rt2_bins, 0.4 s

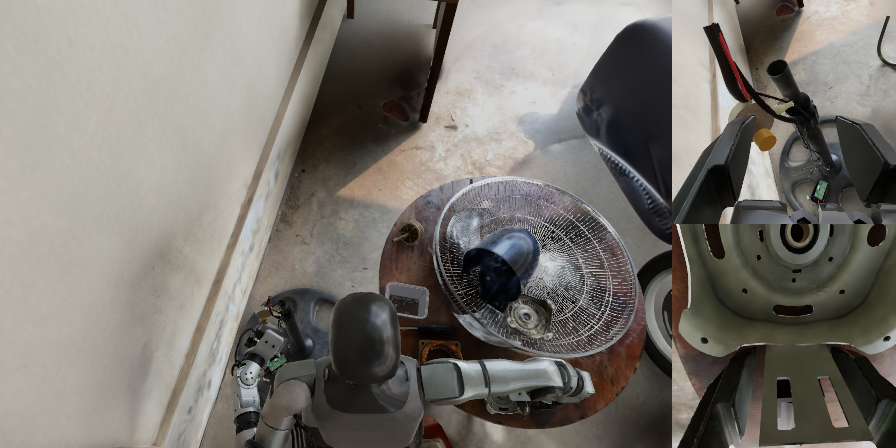R 15 -434 18, 4 4 -100, 100 -2 4, 51. L 159 235 57, 83 -26 -50, -47 -80 -36, 55. Camera -92 44 1149, 46 2 -89, 1 -100 -2

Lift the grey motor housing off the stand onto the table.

0 128 124 166 127 128 127 94 128 128 128 128 128 128 81
